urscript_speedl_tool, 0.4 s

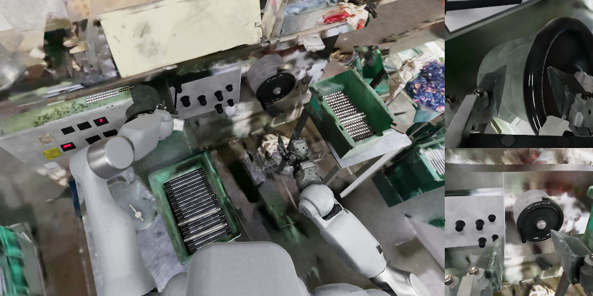R 228 955 543, -17 28 95, 96 -16 22, 50. L -273 1112 732, -19 73 66, -20 63 -75, 43. Camera 1129, 0 89 45, 100 0 0

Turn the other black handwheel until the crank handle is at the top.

speedl(in_tool([-0.111, -0.011, 0.212, 0.04, -0.20, -0.71]), a=5) # right
rq_move(115) # right
speedl(in_tool([-0.082, 0.002, -0.122, 0.00, 0.01, -0.57]), a=5) # left
rq_move(127) # left
